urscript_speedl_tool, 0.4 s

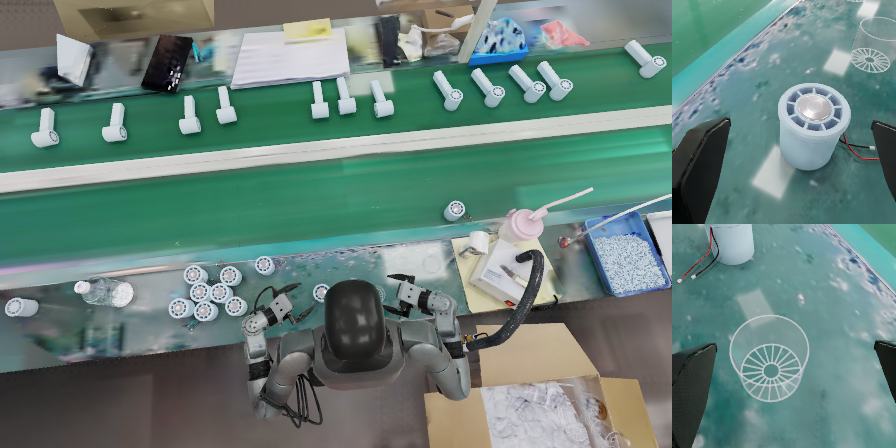R 149 1029 118, -82 51 28, 32 -1 95, 82. L -92 1021 101, 79 34 50, 54 -1 -84, 73. Camera 1111, 0 95 30, 100 0 0

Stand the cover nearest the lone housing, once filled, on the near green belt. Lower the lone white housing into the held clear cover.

speedl(in_tool([-0.005, -0.016, 0.006, 0.01, 0.00, -0.01]), a=5) # right
rq_move(0) # right
speedl(in_tool([-0.003, 0.010, 0.009, -0.03, -0.01, 0.01]), a=5) # left
rq_move(32) # left
